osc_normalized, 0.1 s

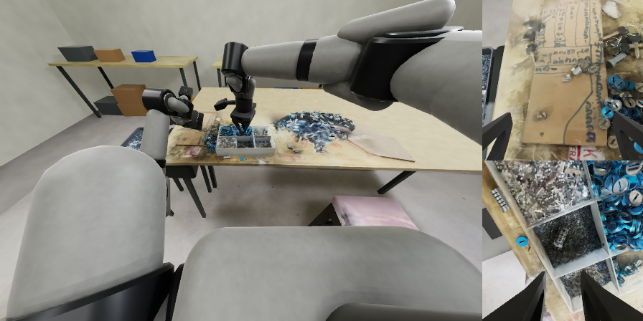R 532 42 119, 9 -2 -100, 93 -36 9, 30. L 595 279 116, 74 11 -66, -3 -98 -20, 89. Base. Camera 64 58 418, 70 -1 -71, -1 -100 0

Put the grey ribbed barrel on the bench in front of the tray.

[0.004, 0.000, -0.045, 0.035, 0.038, -0.096, 0.35, 0.000, 0.000, 0.000, 0.000, 0.000, 0.000, -0.98, 0.002, 0.000, 0.000]
